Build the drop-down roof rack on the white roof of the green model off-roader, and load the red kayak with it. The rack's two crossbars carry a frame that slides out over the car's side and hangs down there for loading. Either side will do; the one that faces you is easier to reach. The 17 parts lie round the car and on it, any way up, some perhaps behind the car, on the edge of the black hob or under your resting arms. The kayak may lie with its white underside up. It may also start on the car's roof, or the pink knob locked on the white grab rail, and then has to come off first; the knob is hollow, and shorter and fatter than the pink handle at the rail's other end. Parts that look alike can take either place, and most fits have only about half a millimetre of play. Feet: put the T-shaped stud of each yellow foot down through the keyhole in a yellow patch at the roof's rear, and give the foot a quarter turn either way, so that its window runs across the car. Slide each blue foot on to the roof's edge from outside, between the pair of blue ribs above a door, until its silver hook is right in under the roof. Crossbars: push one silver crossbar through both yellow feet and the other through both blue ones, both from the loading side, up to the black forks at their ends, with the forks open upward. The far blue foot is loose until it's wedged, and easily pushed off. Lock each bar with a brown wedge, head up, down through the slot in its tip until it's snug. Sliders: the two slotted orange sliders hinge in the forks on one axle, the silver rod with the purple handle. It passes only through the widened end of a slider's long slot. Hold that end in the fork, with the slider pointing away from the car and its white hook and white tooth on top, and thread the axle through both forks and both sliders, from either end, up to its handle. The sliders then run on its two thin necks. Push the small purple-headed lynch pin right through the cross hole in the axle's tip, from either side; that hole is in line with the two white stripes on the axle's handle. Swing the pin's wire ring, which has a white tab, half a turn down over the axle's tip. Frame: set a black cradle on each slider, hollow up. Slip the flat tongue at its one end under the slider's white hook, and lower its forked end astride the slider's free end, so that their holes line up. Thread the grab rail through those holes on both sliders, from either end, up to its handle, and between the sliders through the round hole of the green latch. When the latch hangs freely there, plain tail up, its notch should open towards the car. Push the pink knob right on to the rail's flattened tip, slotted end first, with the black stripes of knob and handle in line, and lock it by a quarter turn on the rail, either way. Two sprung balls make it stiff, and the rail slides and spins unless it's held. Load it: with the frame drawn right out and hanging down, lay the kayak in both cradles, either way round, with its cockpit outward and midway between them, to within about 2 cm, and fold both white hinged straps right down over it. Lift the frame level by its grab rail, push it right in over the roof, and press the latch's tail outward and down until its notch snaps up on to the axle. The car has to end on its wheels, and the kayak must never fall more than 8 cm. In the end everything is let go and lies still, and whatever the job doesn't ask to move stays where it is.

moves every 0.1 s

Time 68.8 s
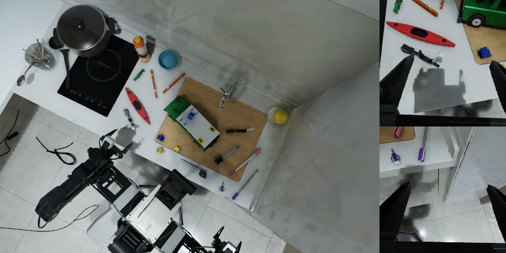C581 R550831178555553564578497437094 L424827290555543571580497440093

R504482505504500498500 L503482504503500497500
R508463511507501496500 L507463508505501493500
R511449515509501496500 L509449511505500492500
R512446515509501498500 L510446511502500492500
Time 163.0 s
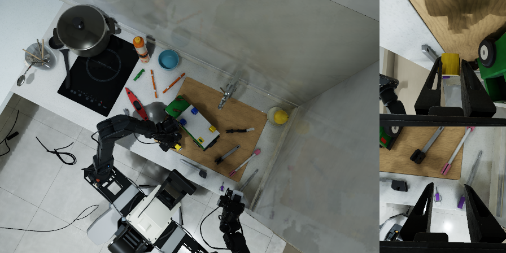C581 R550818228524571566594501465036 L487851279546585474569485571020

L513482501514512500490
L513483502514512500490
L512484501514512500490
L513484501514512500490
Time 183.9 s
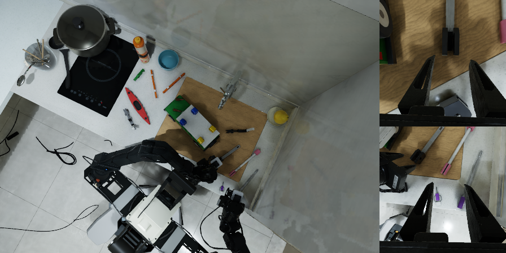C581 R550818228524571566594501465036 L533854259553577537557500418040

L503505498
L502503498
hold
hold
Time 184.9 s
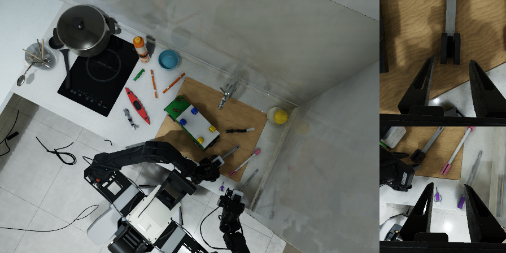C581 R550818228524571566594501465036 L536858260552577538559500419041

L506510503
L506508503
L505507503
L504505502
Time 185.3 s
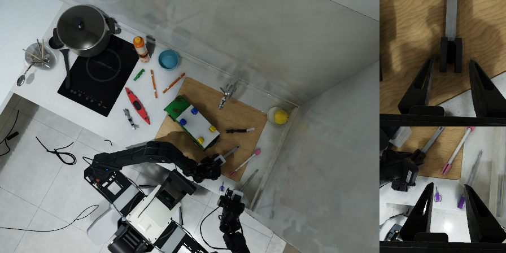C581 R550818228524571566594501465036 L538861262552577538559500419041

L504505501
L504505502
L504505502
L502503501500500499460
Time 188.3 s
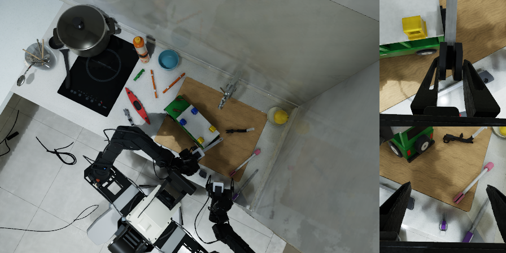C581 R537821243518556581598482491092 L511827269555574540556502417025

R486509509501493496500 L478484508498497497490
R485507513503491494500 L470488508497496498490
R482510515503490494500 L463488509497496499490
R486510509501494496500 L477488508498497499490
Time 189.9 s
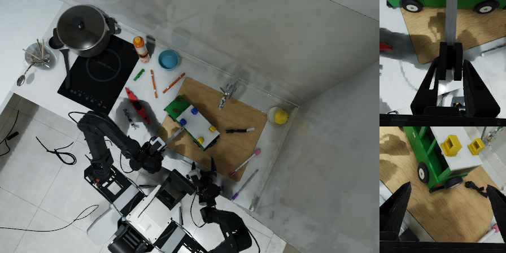C581 R517829263495538593583450524092 L468827278545578543569500427025

R477512523505487491500 L487506513501498498490
R475514525505487490500 L493503510
R475515525505487490500 L497499505500498498490
R474515525505486490500 L500498501
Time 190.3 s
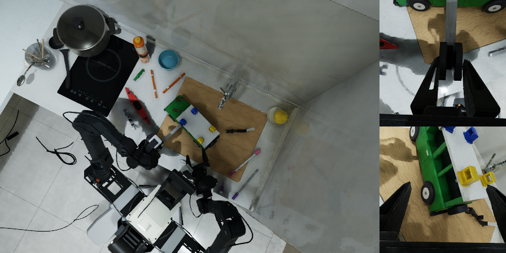C581 R507832273482531594569436534092 L465829281546577544569500428025

R475515525505486490500
R484512515502492494500 L500498501
R486511513502494495500 L501498501
R484509514503492493500
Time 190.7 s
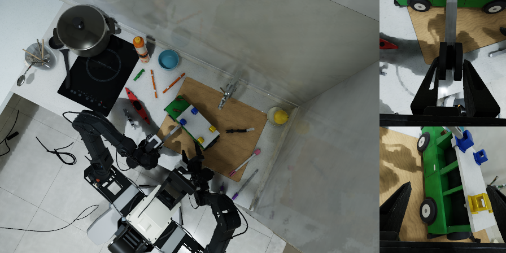C581 R500834279473528592557427538092 L465828281546577545570500428025

R484509515503491494500
R490508509501495497500
R493506508501496497500
R492505508502495497500
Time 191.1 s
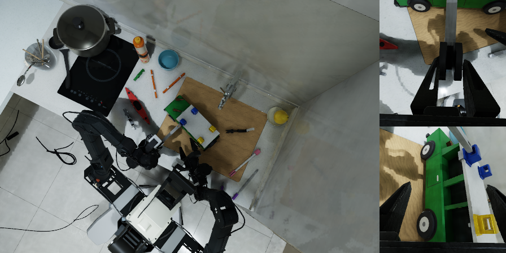C581 R497836283468527591550423540092 L465828281546577545570500428025

R492505508502496497500
R493507506501497497500
R493506505500496498500
R493505505500496498500
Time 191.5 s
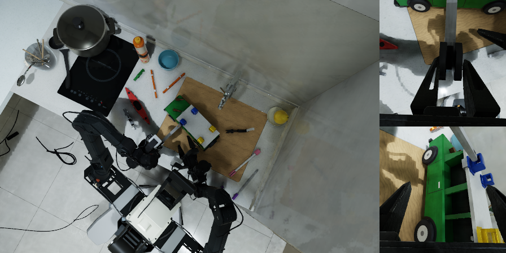C581 R494837286464526590545421541092 L465828281546577545570500428025

R494504506501497498500
R494504505501497498500
R496504503
R498503501
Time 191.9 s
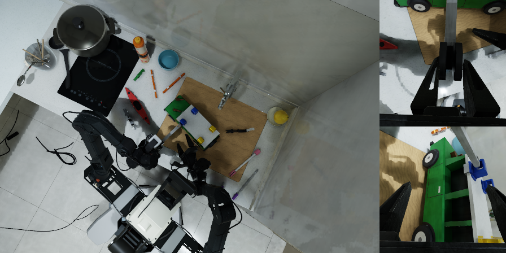C581 R492838287462526589542419541092 L465828281546577545570500428025

R499502500
R499502500
R499502500
R499502500
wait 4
L499500502500499499490
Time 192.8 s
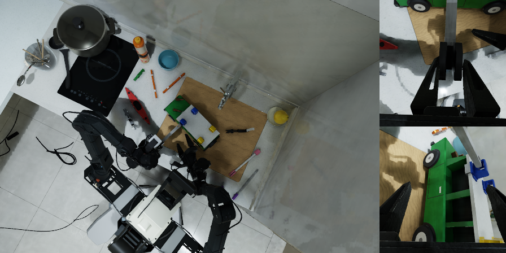C581 R492838287461526589542419542092 L465828281546577545570500428025

L499501503
L498501502
L498501501
hold
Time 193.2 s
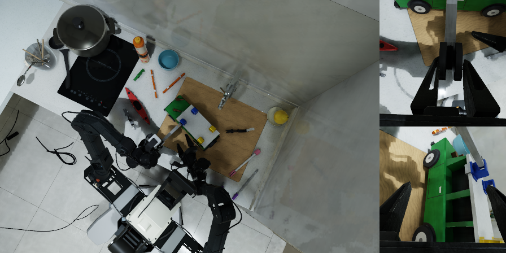C581 R492838287461526589542419542092 L466828281547576545570499429025

L499502500
L499502500
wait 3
L501501502
L502502504
L504500505
L504499505
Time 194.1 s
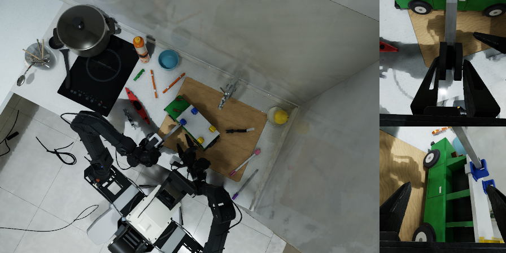C581 R492838287461526589542419542092 L466829282546577545570500428025

L505499504
L506499505
L504499503
L501500502
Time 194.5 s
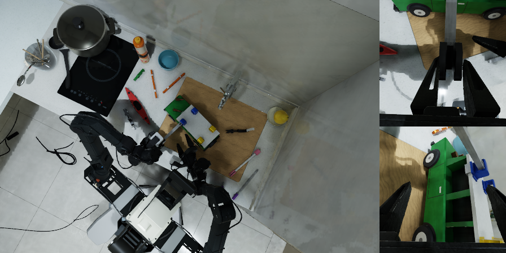C581 R492838287461526589542419542092 L467829283547576544570499428025

hold
hold
hold
hold
R502486505499502503460 L505500505
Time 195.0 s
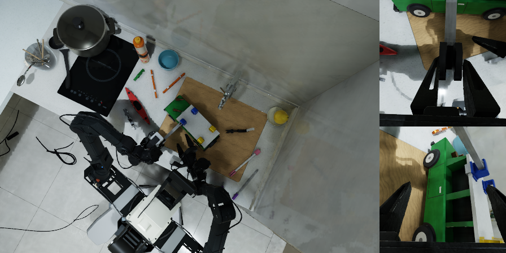C581 R492839288461527588542420543085 L468829284547576544570499428025

R505472510498503506460 L508500508
R506467511500503506460 L507499508
R510463516501504508460 L510499510
R511467520497505511460 L514500514
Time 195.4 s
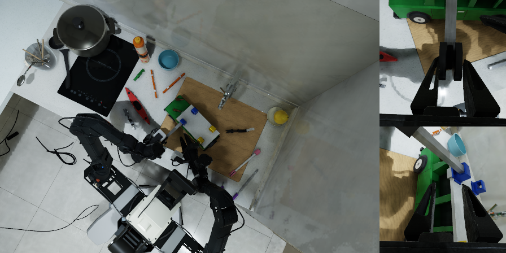C581 R494830292462526589552427544022 L471829287547576544570499428025

R511470520497505510470 L514500514
R514471523498507511488 L515500515
R515475527496507513500 L516500517
R511484519497505508500 L511500511
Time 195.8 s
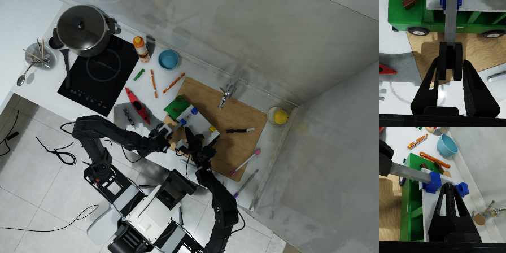C581 R499819301464524590567439543000 L477829293547576544570498428025

R511488520497505509500 L509500509
R510491524494505514500 L509500509
R514493531495507515500 L506500507
R515495531496507515500 L502500503
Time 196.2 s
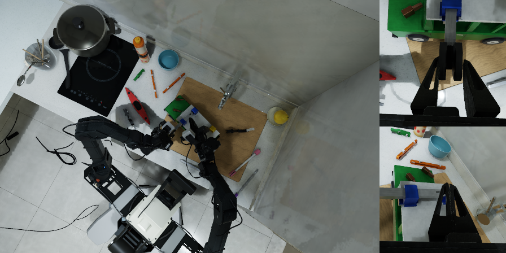C581 R504815311467524591580457541000 L479829295547576544570498429025

R508501519497504508500
R506508516497503506500
R506509516496503509500
R507510517496504508500
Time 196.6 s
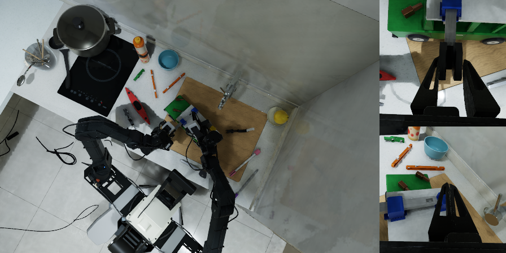C581 R507817318468525592587469538000 L480829295547576544570498429025

R506509513497503506500
R502509508499502504500
R502509505499501502500
R501509504499501502500
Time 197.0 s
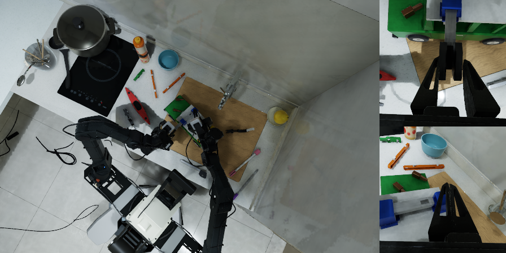C581 R508820321470526592589474537000 L480829295547576545570498429025

R502507504
R502507504499501502500
R502507504
R501506503500501502500
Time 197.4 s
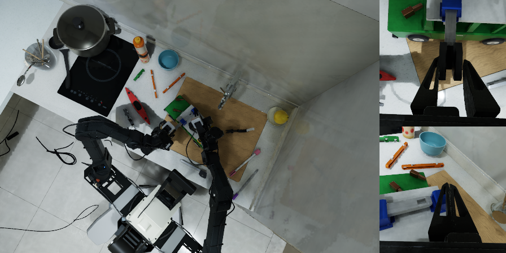C581 R509823322470526592590476536000 L480829295547576545570499429025

R500504502
R500502501
hold
hold
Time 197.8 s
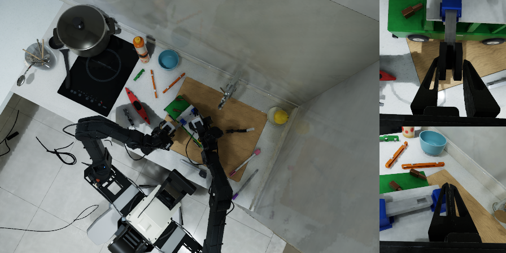C581 R508824322470526592590477536000 L480829295547576545570499429025

hold
R500502499 L502500502
R500505499500500500500 L503500503499499501490
R500508498 L503500503498499502490
R500509498499499499500 L504500503
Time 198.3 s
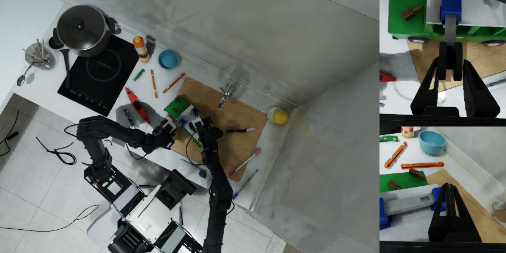C581 R509825322470525592591477536000 L481828296546577544570499429025

R499509498 L504500504
R500507499 L503500503
R499506499 L502501501
R499504499
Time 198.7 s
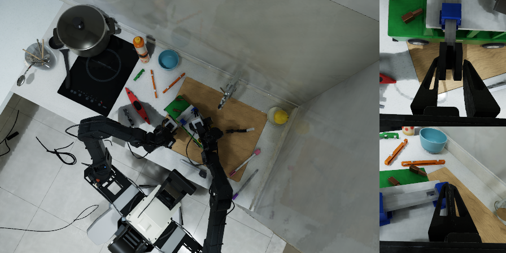C581 R509827322470525592590477536000 L482828297545578544571499429025

R499502499
hold
hold
hold
L504500504
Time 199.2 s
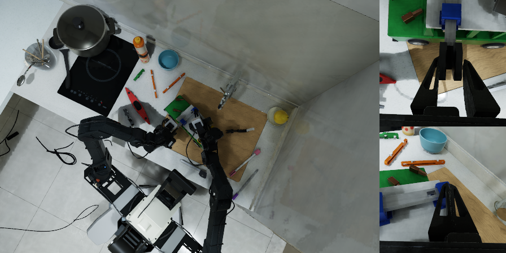C581 R509827322470525592590477536000 L482828298545578544571499429025

L507501508
L506501506
L505501506
L505501506
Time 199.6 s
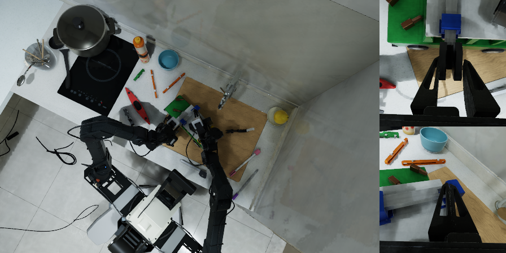C581 R509827322470526592590477536000 L484828300546578544570499429025

L506501506
L505501505
L505501505
L505500505
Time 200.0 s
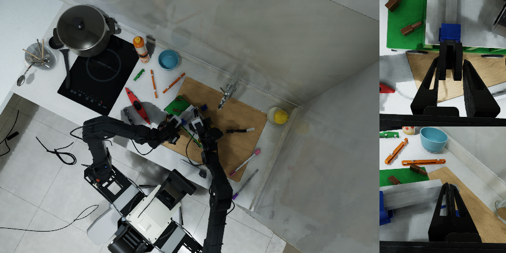C581 R509827322470526592590477536000 L487828302545578544571498430025

L505500505
L503500503
hold
hold
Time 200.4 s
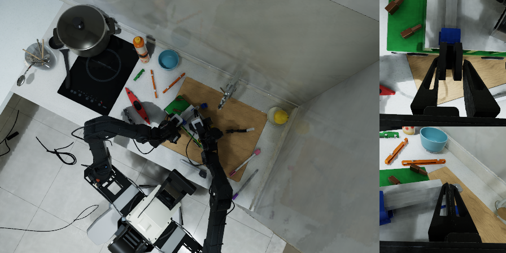C581 R509827322470526592590477536000 L487828303545578544571498429025

hold
R501488500500501501540
R501476500500501501540 L500500500500499500490
R510474497496504506540 L500500500500499500514
R520475494493508511540 L500500500500499500512
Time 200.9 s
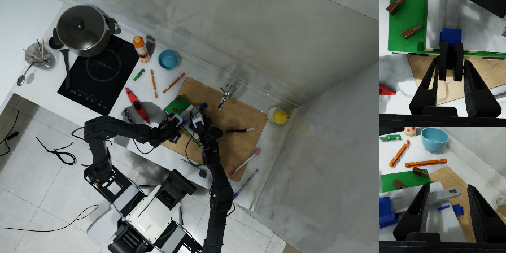C581 R510823321471530591592485535052 L487828304544578545572500430031

R526484492492509512540 L500500499499500499510
R526492491492509512533 L502500495
R526500490491510512517 L501499496
R523506488490509512506 L500500497
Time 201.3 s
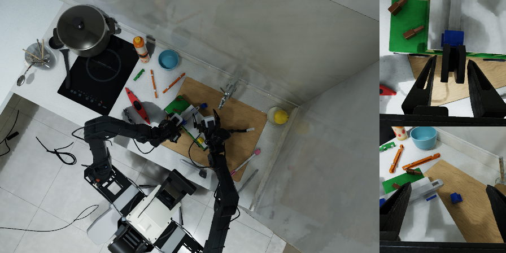C581 R519821317476536590597506523092 L487829304544578545572499430036

R522508488490508512500 L500500498
R523509487490508513500
R521510487491508512500
R518511488492507510500
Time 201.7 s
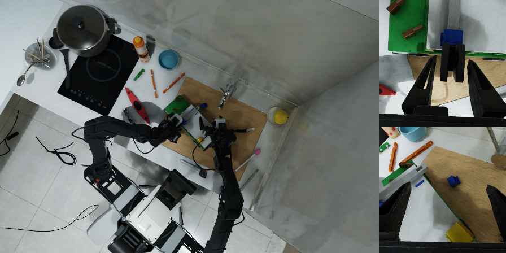C581 R526825313479543588596524511092 L487829304545578544571499430036

R513509491494505507500
R510508493495504505500
R508508495497503505500
R507507496498502504500
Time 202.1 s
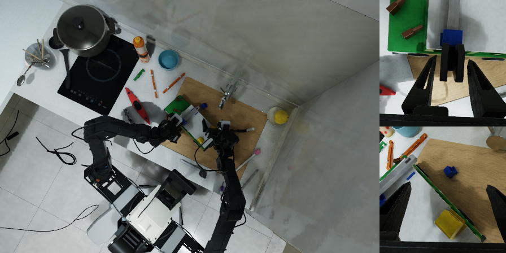C581 R530829310480548585594534503092 L487828303545578544571498430036

R506507496498502503500
R505505497498502503500
R505503497498502503500
R505504497499502503500
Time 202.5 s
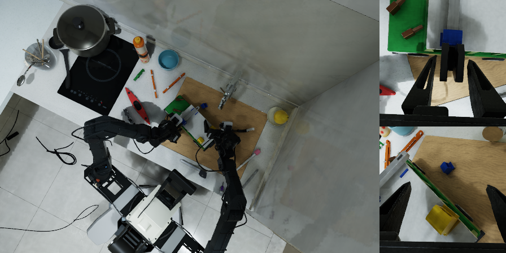C581 R532832309480550584593538499092 L487828303545578544571498430036

R504504497
R503502498
R502499500
R501497501
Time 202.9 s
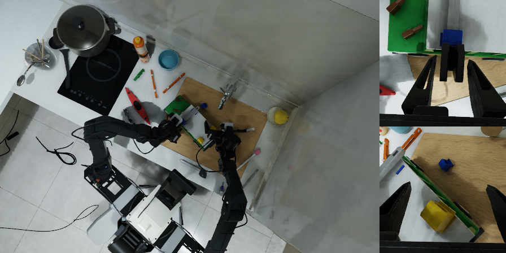C581 R532833308480551584592539499092 L487828303545578544571498430036

R501497501
R501498500
hold
R501498501
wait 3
L495491495
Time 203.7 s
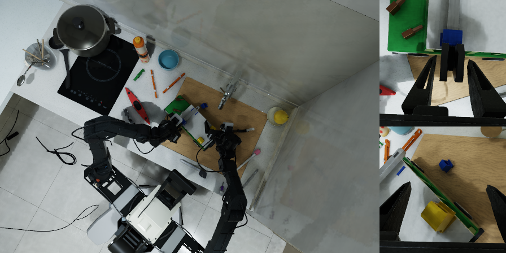C581 R532833308480550584592539499092 L487828303545578544571498430036

L490482490
L480476493501504502500
L473475498502508504500
L474488510504511508500
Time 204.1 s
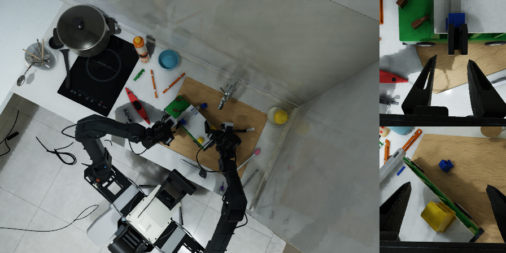C581 R532833308480550584592539499092 L479822300544580541564504423036

L480500519504513509500
L484508523504513511488
L486510521504513512488
L488511520504512512494
